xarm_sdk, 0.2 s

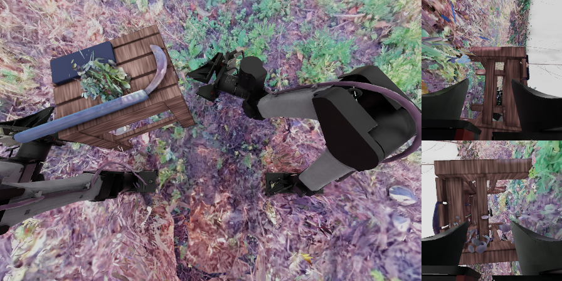R 337 65 115, 41 90 -12, -6 -11 -99, 80. L 205 475 129, 99 -9 -11, 11 -2 99, 80. Camera 58 0 547, 18 1 -98, 1 -100 -1
right.set_servo_cartesian([337.0, 64.8, 115.3, -97.0, 0.7, -24.4])
right.set_gripper_position(780)
left.set_servo_cartesian([205.4, 475.2, 129.0, 96.3, -0.5, 84.7])
left.set_gripper_position(784)

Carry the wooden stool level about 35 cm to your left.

right.set_servo_cartesian([341.1, 46.9, 136.0, -95.0, -0.1, -25.8])
right.set_gripper_position(848)
left.set_servo_cartesian([203.5, 483.9, 129.3, 96.5, -1.7, 86.2])
left.set_gripper_position(847)
